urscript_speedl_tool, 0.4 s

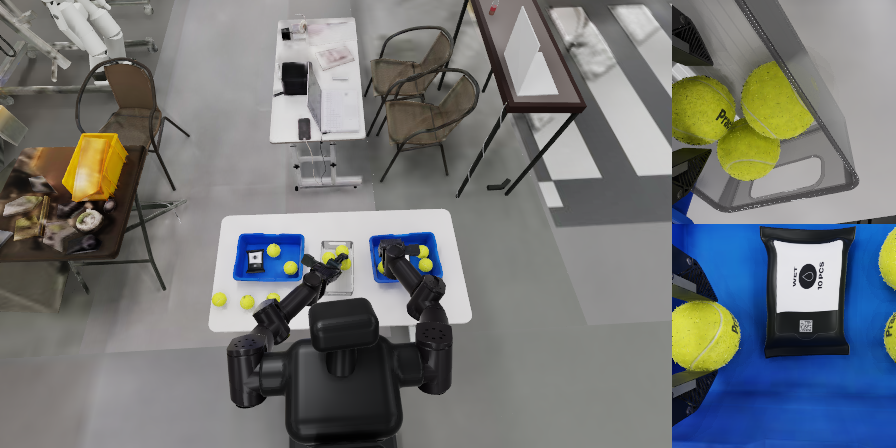R 227 1562 587, 0 100 0, 7 0 -100, 62. L 27 1560 600, 37 80 47, 39 -59 71, 74. Camera 1602, 0 89 46, 100 0 0

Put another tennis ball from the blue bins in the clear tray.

speedl(in_tool([-0.001, -0.002, -0.035, 0.00, 0.00, 0.00]), a=5) # right
rq_move(131) # right
speedl(in_tool([0.000, 0.009, -0.058, 0.00, 0.00, 0.01]), a=5) # left
rq_move(71) # left
